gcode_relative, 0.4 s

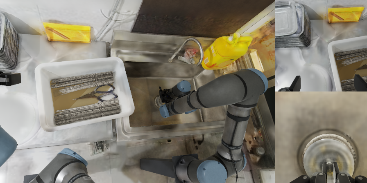R 463 -382 -215, 0 0 -100, 99 14 0, 13. L 375 424 416, 47 0 -88, -1 -100 -1, 88. Camera 146 196 955, 30 -30 -91, -10 -95 28

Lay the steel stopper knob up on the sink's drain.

T1 G91 G1 X-0.5 Y-0.1 Z-3.7 A0.0 B0.0 C0.0 S0.0
